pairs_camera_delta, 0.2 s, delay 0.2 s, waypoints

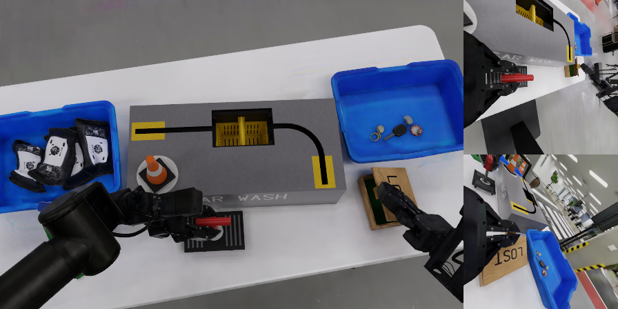R 327 76 1047, -41 -57 71, 84 6 54, 4. L -40 150 1035, 64 25 73, 2 94 -34, 21. Camera 1118, 0 -36 -93

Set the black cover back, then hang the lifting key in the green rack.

R: position x=+28 y=-14 z=-19 rotation rx=-2.7 ry=-14.8 rz=+6.2 grip=-4 | L: position x=+0 y=+1 z=+0 rotation rx=-0.2 ry=+0.2 rz=-0.4 grip=-21
